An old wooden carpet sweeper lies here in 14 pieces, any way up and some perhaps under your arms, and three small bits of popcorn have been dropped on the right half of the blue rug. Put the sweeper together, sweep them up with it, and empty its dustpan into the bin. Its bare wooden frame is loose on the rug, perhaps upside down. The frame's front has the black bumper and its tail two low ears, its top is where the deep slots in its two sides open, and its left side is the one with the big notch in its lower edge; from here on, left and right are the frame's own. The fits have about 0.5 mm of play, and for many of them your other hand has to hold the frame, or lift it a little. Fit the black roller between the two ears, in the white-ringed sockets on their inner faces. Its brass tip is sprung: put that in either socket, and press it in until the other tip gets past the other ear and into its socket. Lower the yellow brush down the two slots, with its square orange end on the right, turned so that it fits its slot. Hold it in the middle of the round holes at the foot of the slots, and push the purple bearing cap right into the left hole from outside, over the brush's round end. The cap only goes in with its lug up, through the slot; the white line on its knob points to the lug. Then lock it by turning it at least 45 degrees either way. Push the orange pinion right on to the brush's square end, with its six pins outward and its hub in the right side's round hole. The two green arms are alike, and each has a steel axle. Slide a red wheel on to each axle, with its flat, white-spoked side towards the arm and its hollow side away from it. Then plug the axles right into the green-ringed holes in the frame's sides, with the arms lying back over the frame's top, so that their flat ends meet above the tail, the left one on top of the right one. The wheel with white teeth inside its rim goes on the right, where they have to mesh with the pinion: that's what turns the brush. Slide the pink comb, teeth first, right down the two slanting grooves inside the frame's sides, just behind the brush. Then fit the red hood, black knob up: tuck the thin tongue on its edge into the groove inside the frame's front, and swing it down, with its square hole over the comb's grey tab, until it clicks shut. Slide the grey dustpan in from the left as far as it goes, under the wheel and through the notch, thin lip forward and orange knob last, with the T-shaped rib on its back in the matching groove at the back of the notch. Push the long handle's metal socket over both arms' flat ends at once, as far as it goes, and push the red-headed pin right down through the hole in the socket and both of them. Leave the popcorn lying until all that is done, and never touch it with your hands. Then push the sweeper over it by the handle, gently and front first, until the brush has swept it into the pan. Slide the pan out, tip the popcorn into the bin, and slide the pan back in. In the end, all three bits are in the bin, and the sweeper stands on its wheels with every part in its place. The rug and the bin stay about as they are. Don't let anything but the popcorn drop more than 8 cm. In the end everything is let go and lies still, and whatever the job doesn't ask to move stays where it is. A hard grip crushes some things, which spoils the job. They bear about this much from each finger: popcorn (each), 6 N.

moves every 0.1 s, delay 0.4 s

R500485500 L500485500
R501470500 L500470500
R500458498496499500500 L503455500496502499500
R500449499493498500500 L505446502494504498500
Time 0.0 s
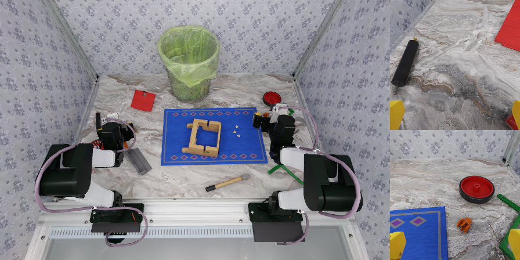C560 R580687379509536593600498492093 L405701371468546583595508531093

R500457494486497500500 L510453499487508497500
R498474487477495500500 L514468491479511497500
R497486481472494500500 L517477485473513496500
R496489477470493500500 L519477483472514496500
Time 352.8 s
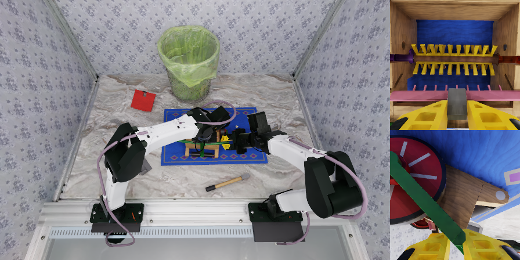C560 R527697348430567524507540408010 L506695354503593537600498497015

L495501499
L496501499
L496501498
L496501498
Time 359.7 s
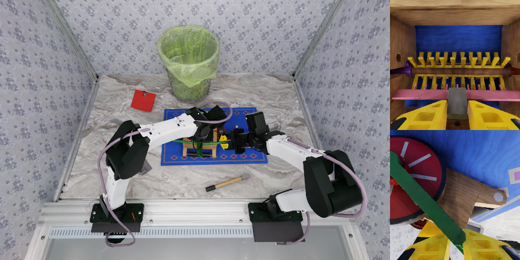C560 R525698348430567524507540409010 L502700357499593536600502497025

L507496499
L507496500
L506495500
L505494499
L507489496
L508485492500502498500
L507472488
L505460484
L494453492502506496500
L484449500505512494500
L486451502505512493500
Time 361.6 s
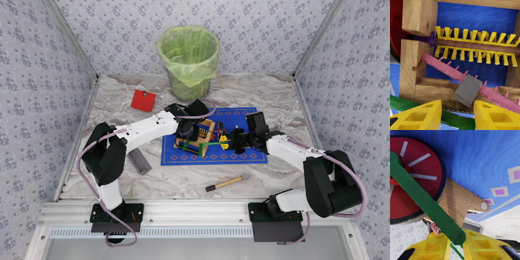C560 R525698348430567524507540409010 L488695357505594533597503477026

L488458529520530486495
L498457525522533483494
L502454524523534482500
L504456523524534482500
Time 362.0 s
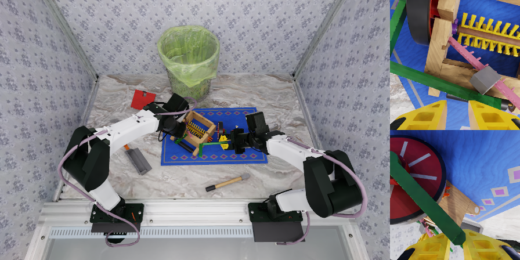C560 R525698348430567524507540409010 L477694361516593533591499458016

L505457522524534482500
L507461519525534483492
L507465517524534483492
L509472514524534484500
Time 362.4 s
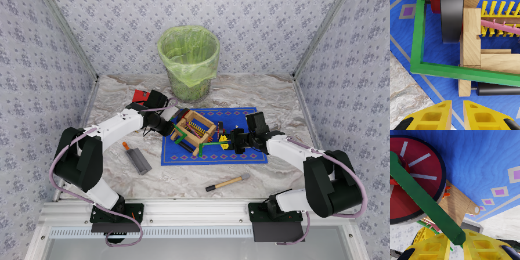C560 R525698348430567524507540409010 L468696365531591529578494437008

L509478513523533484500
L510486510521533485500
L510489509521533485500
L511490508521532486500
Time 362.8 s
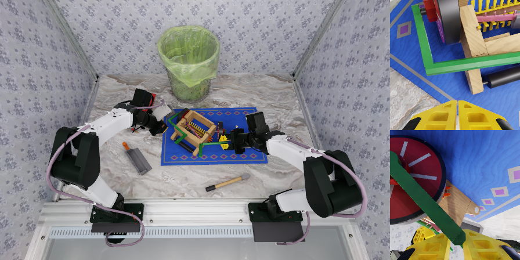C560 R525698348430567524507540409010 L463696367548584526558493419000

L511489508521530486500
L512481510520523487500
L516478510518518488500
L519475512516514489500
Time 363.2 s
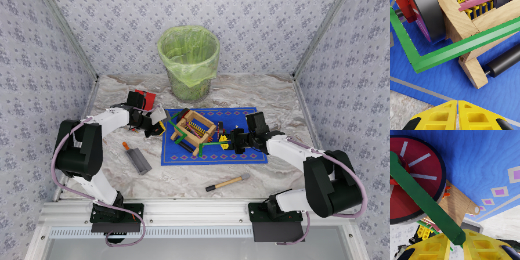C560 R525698348430567524507540409010 L462702366561578516533494406000

L518475512514510490500
L518477514512507491500
L518476515512505492500
L518477515511504492500
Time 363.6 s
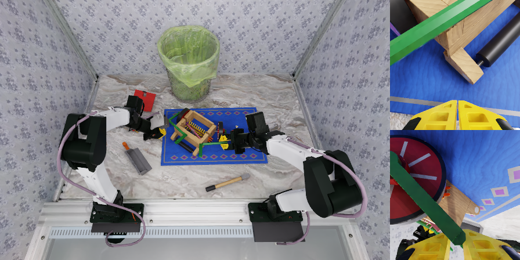C560 R525698348430567524507540409010 L462708365568573508513499401000

L519479514511504492500
L520480513510503492500
L520482511509503493500
L518480511509503493500
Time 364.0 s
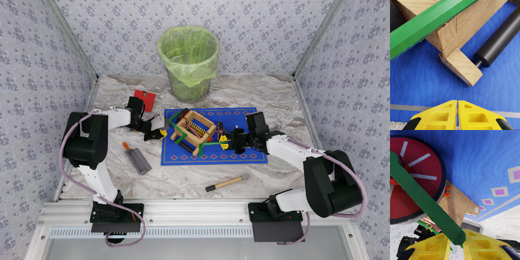C560 R525698348430567524507540409010 L463709365569572507509501400000

L516477512508502493500
L514475513508501493500
L514475512507501493500
L513475512507501493500
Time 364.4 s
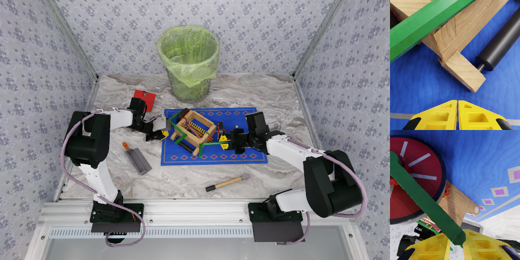C560 R525698348430567524507540409010 L465711365570571507507503400000

L513475511507501493500
L512476511507501493500
L510478510506501495500
L506481509506501496500
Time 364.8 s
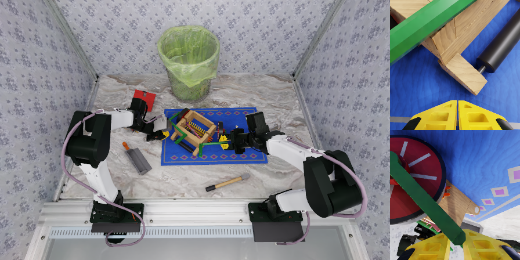C560 R525698348430567524507540409010 L465711365570571508507504400000

L503483508505501498500
L501487506504500499500
L500493503
hold
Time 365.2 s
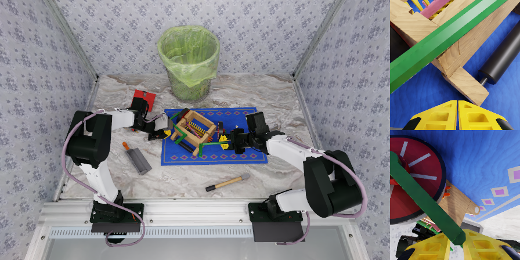C560 R525698348430567524507540409010 L468709366573568508506505400000

L499503499
L499503499
L499503499
L499503499
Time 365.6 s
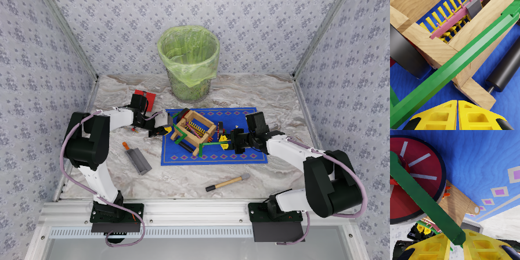C560 R525698348430567524507540409010 L469705368574566511506510401000

L499503499
L499503499
L499503499
L499503499
L499503499
L495493500
L490483501500499500500
L492476502501503503514
L495470501503508506506
L497472502505513511500
L497478499506517516500
L499486494505519519505
L502494489503521522505
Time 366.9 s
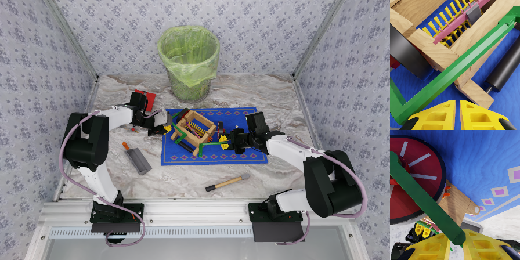C560 R525698348430567524507540409010 L469701369574566510505510401006

L503502485501521523506
L502509484499521524500
L503512481499520525500
L505512481499520525500
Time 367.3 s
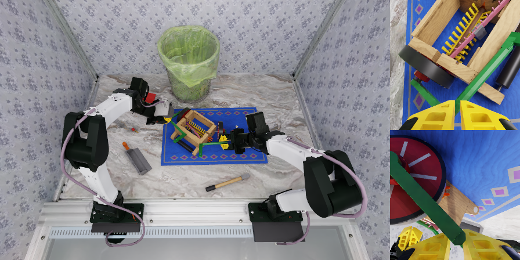C560 R525698348430567524507540409010 L470689374568573509490522403004

L508512479500521525505
L510512480500521526505
L512514478501520526500
L513515477501519526500
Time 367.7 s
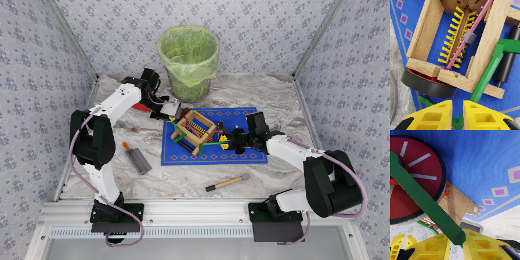C560 R525698348430567524507540409010 L476685372555583502467525409008

L515516475502519527500
L516516476502519527500
L518517476502519527500
L515518477502517526500
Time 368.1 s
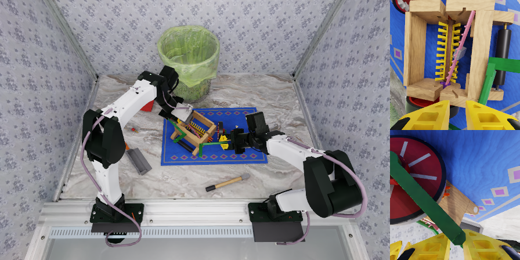C560 R525698348430567524507540409010 L485683368539592498444522420013

L506518482501513523500
L500519484501510521500
L497518488500509519500
L497517490500508518500
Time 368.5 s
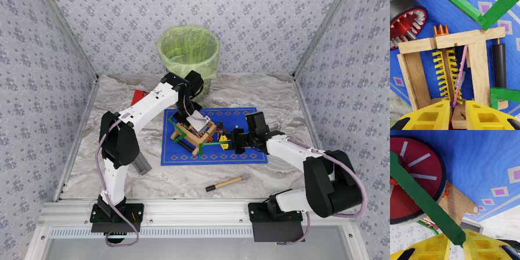C560 R525698348430567524507540409010 L497683361522598499426516434013

L496517491499507516500
L490520494498505514500
L486522496498503512500
L485523499498502511500
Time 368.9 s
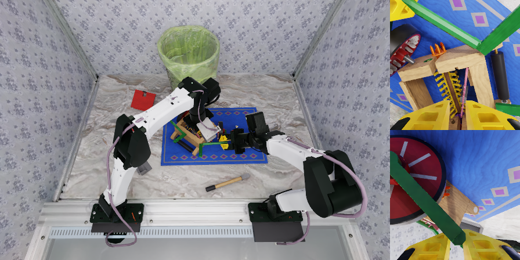C560 R525698348430567524507540409010 L503685356510599501419509443013

L486525499497502511500
L488526500497502510500
L488527500498502510500
L488528500498502509500
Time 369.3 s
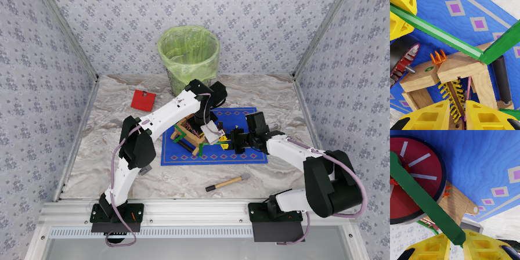C560 R525698348430567524507540409010 L505686354506600501416506446013

L489525501498502509500
L491520502499502508500
L492517503499502507500
L492517503499502507500
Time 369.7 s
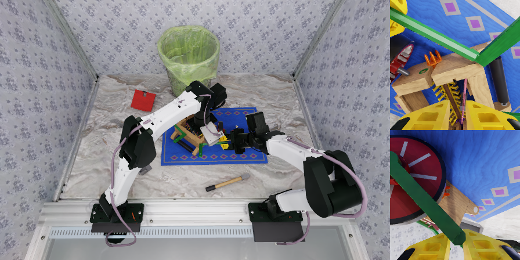C560 R525698348430567524507540409010 L504688354504600500416503445013

L492517503499502507500
L493515502499502506500
L494509501500502504500
L495503500
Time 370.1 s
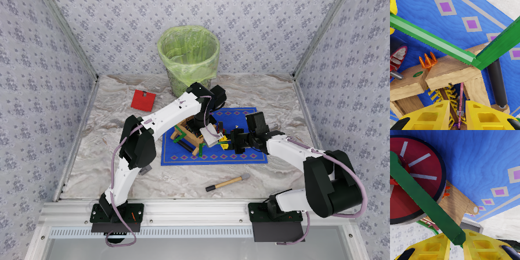C560 R525698348430567524507540409010 L504690354502600499416501445013

L496501499
hold
L500498500
L500497500
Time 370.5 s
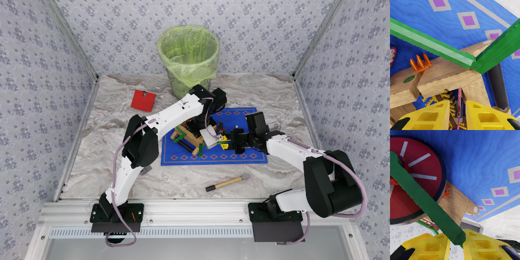C560 R525698348430567524507540409010 L503694354498600498415497447013

L501497501
L500497500
L500497500
L500497500
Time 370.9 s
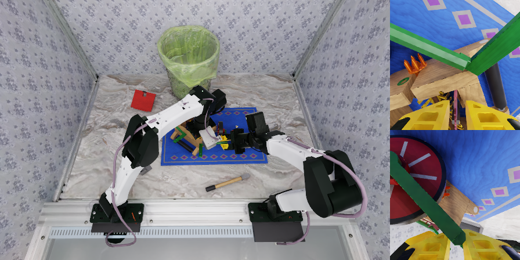C560 R525698348430567524507540409010 L502695354496600498415496448013

L501496500
L501496501
L501496501
L500498501500500500500
L500500502500500501500
L500503502500501502500
L500505502
L500508503500501503500
L500510503500501504500
L500510503499501503500
L500510502499501503500
L500512501498501503488
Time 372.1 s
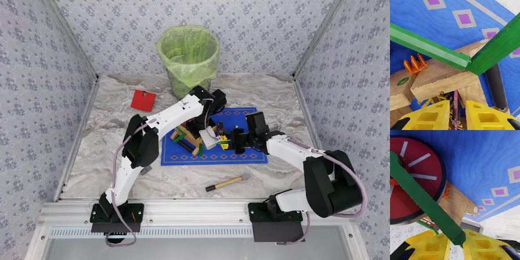C560 R525698348430567524507540409010 L502695354496600498415496448013

L500512500498501503488
L500512500498501503500
L500512500498501503500
L500510500498501503500
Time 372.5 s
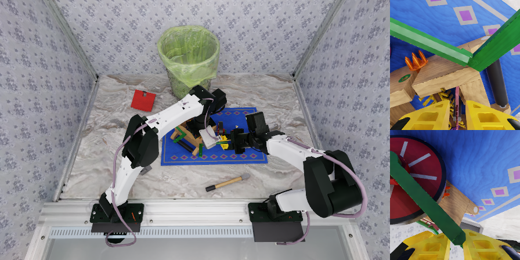C560 R525698348430567524507540409010 L502694355496600500415496448008

L500506500
L499502499
L498501497
L497501497
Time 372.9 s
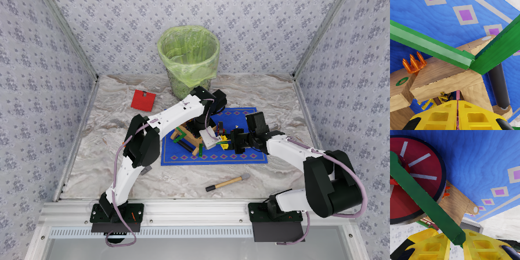C560 R525698348430567524507540409010 L502696355494600499414495448000

L497501497
L497501497
L498501497
L499501498
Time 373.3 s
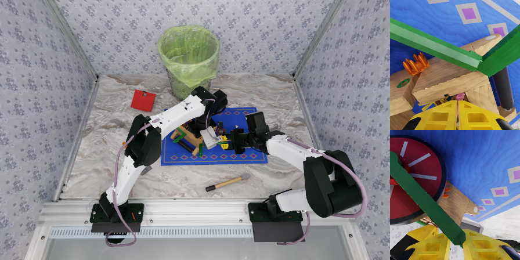C560 R525698348430567524507540409010 L502697356494600499414494449000

hold
hold
hold
hold
hold
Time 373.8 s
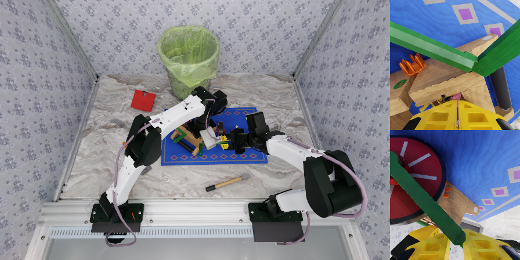C560 R525698348430567524507540409010 L502697355493600498414493449000

hold
L501499500501500499514
L501498501501500499510
L501498501501500499517
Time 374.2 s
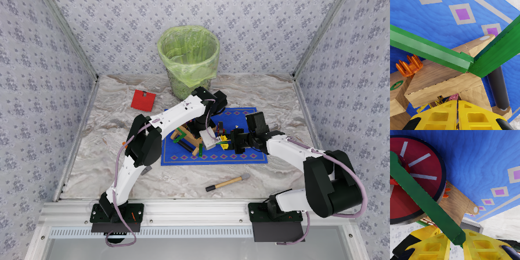C560 R525698348430567524507540409010 L501697355492600498414492449000

L504497501501500498509
L504497502501500498506
L506497503502499497500
L506498503501499497500
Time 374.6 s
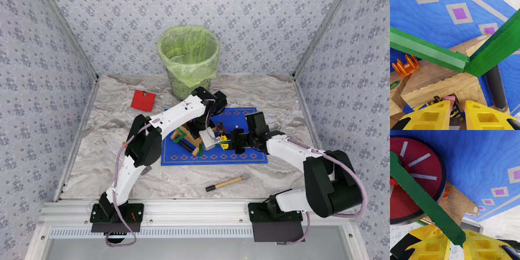C560 R525698348430567524507540409010 L500697355491600497414491449013

L506498502501499497500
L506498503501499497500
L505498502501500497500
L505498501
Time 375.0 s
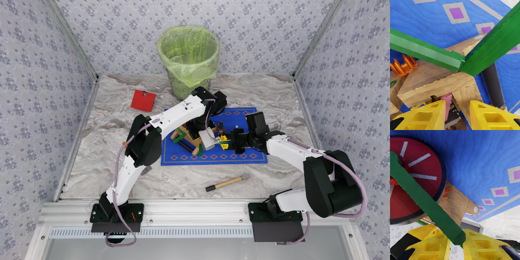C560 R525698348430567524507540409010 L500697354490599497414490449020

L504499501
L502499500
hold
hold
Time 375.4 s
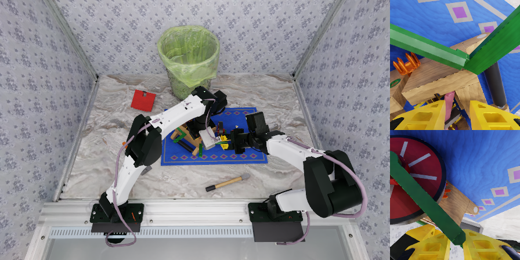C560 R525698348430567524507540409010 L501697355491600498414491449020

hold
hold
hold
hold
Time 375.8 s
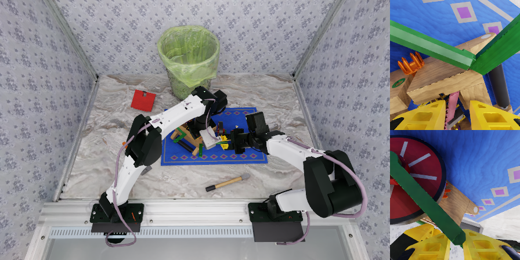C560 R525698348430567524507540409010 L501697355492600499414493449020

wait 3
L496496505
L494492511501499499500
L490492521
L487494529502500498500
L482498534501500498500
L479506533500501500500
L483509531500502500500
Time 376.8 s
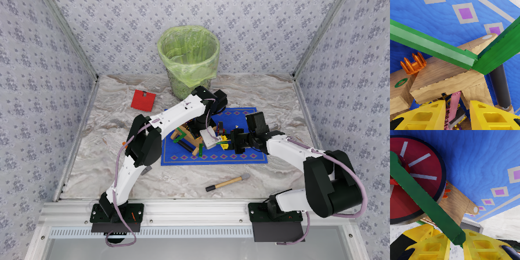C560 R525698348430567524507540409010 L502696356494600499414494449020

L487508526
L490507521500503500500
L491510515
L491513509498502501500
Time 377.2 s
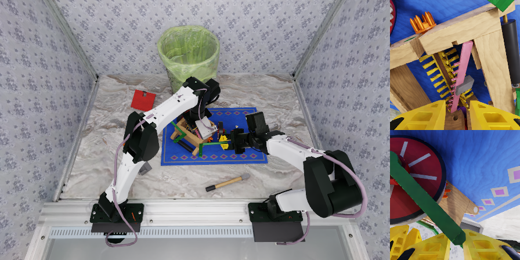C560 R525698348430567524507540409010 L498693366498600503415500448020

L494516507497501501500
L496519505497501502500
L496520505497500502500
L496520505
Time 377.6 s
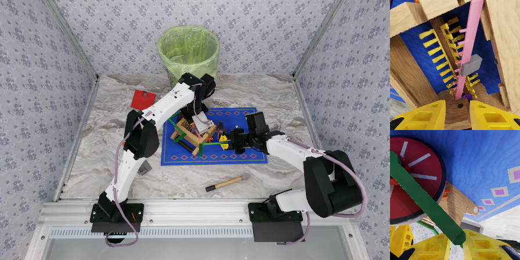C560 R525698348430567524507540409010 L496694372500600505414502449020

L497519505
L496519504
L496516504
L496513504
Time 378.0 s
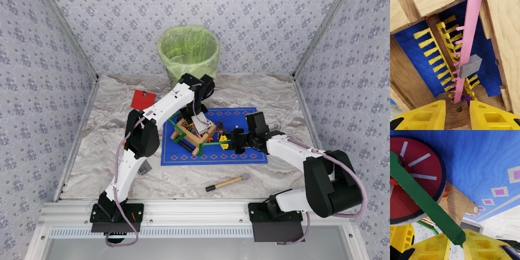C560 R525698348430567524507540409010 L495696373499600504413501450020

L496511504
L495511503
L495511503
L495510503
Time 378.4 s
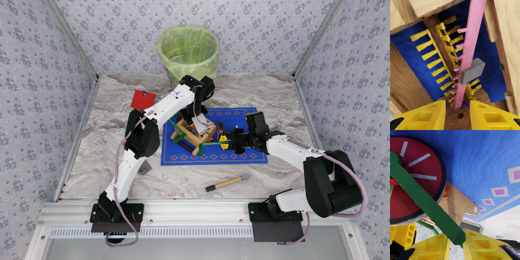C560 R525698348430567524507540409010 L495698373499600503413501450020

L497508502
L498505501
hold
hold
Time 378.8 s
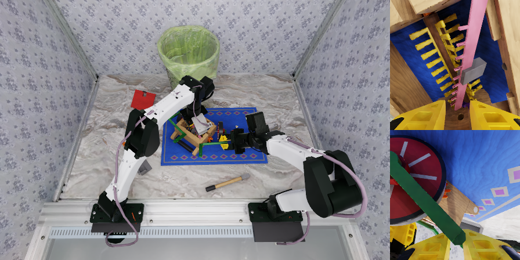C560 R525698348430567524507540409010 L495699373499600503414501450020

hold
hold
L500502499
L500504500
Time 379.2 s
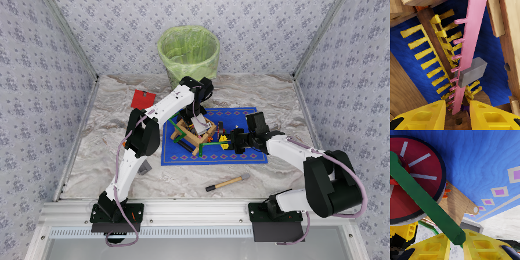C560 R525698348430567524507540409010 L494701374498600502414500450020

L500506500
L501505501
L501505502
L502504502
L502504503
L501506502
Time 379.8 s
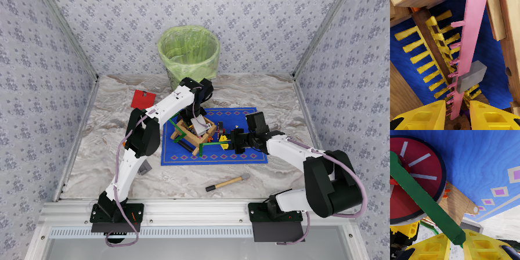C560 R525698348430567524507540409010 L494703374498600501414499450020

L501504501
L501503501
L501502501
L502500501
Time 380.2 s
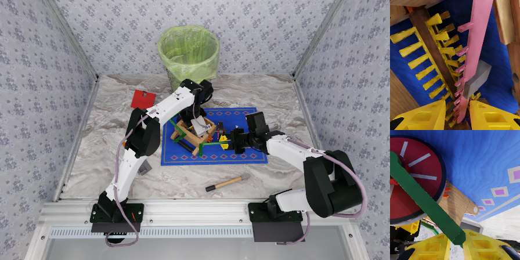C560 R525698348430567524507540409010 L494704374498600502414499450020

L502500501501500500480
L501500501501500500480
L502500501501500500491
L502500501501499499493
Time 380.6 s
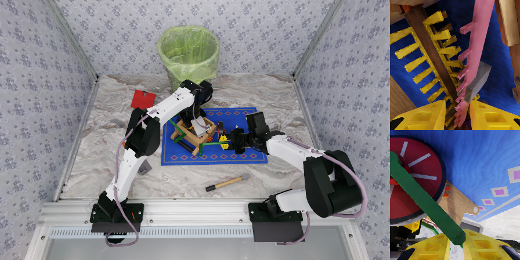C560 R525698348430567524507540409010 L494706374498600502414499450020

L503500501501499499495
L503501501501499499495
L503501501501499499495
L503501501
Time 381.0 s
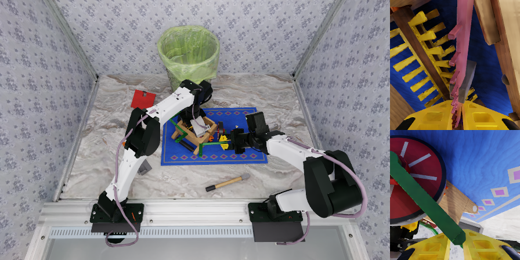C560 R525698348430567524507540409010 L493705374497600501413498451007

L503501501
L503501501
L503501501
L503501501
L503501501
L503501501
L503501501
L504501501
L503501501
L504501501
L504501501
L504501501
L503501501501498499514
L503501501501498499505
L503501501
L503499500500499500495
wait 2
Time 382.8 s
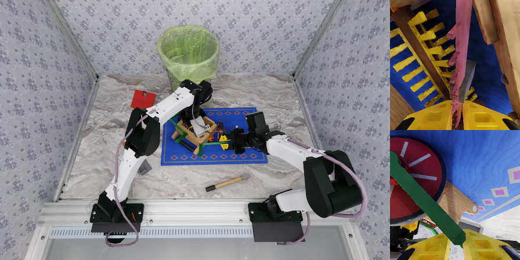C560 R525698348430567524507540409010 L493705374498600502413499451011

hold
hold
hold
hold
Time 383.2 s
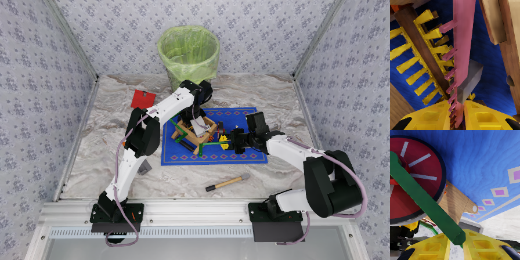C560 R525698348430567524507540409010 L494706374498600502413499450010

hold
L499498499
L499497499
L499496499
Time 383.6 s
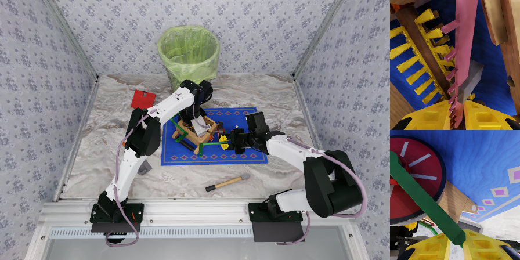C560 R525698348430567524507540409010 L494706375498600502414499450010

L499495498
L498495498
L498495497
L497496497
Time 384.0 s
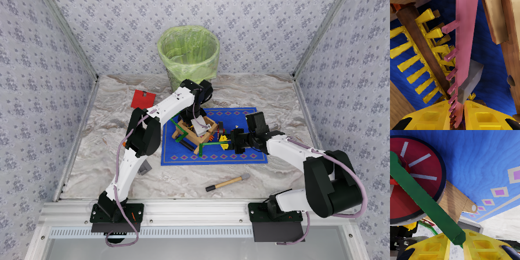C560 R525698348430567524507540409010 L494705375498600502414500449010

L497498496
L497499496
L497500496
L497500496499500501491
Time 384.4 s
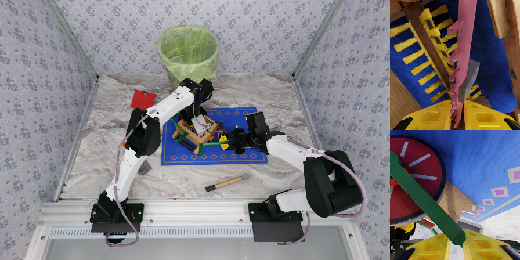C560 R525698348430567524507540409010 L495704376499600503414501449009

L497500497499500501491
L498500498
L499500498
hold
